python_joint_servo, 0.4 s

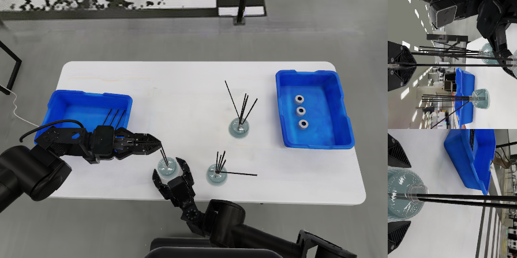R joints -13 -20 71 -102 -30 14 -40, 364 131 22, 78 46 -41, 51 -86 0, 80. L joints -12 74 -30 -113 -124 7 53, 362 128 246, 6 -97 -22, 100 6 -2, 3. Camera 151 -1 856, 39 4 -92, 3 -100 -3
right.servo_j([-0.227, -0.351, 1.232, -1.780, -0.530, 0.238, -0.703])
right.gripper.move(0.080)
left.servo_j([-0.202, 1.299, -0.525, -1.966, -2.161, 0.116, 0.926])
left.gripper.move(0.003)

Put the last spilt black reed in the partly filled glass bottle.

right.gripper.move(0.060)
left.servo_j([-0.186, 1.382, -0.506, -1.997, -2.124, 0.140, 0.905])
left.gripper.move(0.018)
